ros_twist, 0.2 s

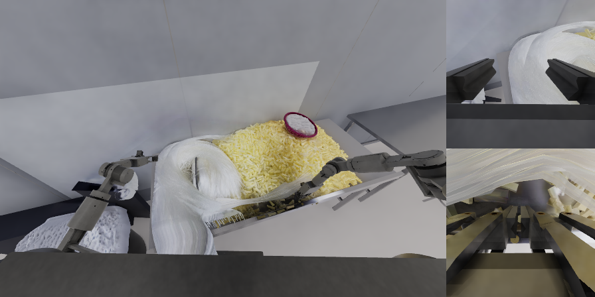R 547 -489 37, 6 2 -100, 28 -96 0, 5. L 698 467 258, 74 -1 -68, 0 -100 1, 74. Base. Camera 109 3 990, 67 1 -74, 1 -100 0

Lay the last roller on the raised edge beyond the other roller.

right_twist: {linear: {x: 0.016, y: 0.009, z: -0.008}, angular: {x: 0.00, y: -0.03, z: 0.02}}
right_gripper: {position: 0.007}
left_twist: {linear: {x: 0.000, y: 0.000, z: 0.000}, angular: {x: 0.00, y: 0.00, z: 0.00}}
left_gripper: {position: 0.074}
cmd_vel: {linear: {x: 0.000, y: 0.000}, angular: {z: 0.00}}
